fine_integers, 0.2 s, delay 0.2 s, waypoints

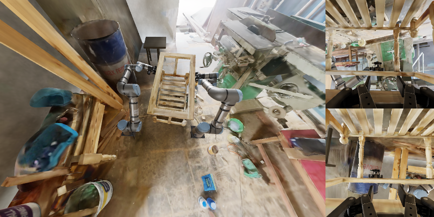R 654 -365 514, 12 97 -23, -98 8 -16, 55. L 747 61 521, -11 -96 -26, 98 -14 11, 57. Camera -329 -19 1390, 49 2 -87, 3 -100 -1
65350,-36495,51391,-13689,13180,9017,5485,74717,6109,52121,15502,12342,-10715,5747

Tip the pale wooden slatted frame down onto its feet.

66250,-36582,50875,-13766,13048,8886,5587,75614,5903,52177,15458,12209,-10611,5734
